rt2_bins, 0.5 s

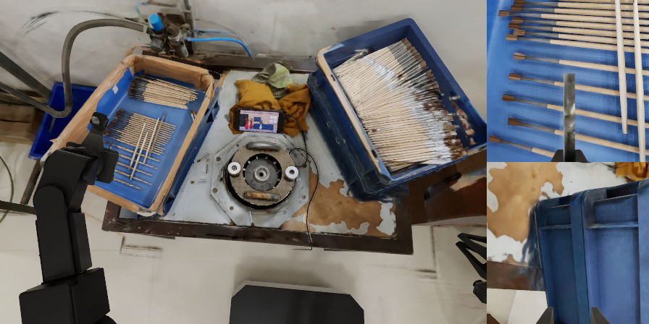R 512 -180 266, 52 47 -71, 71 22 67, 19. L 637 621 225, 40 14 -90, -13 -97 -21, 6. Base. Camera 457 282 886, 29 1 -96, 9 -100 1

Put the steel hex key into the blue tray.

0 128 128 128 128 128 128 203 135 134 93 128 130 129 255 128 128 128
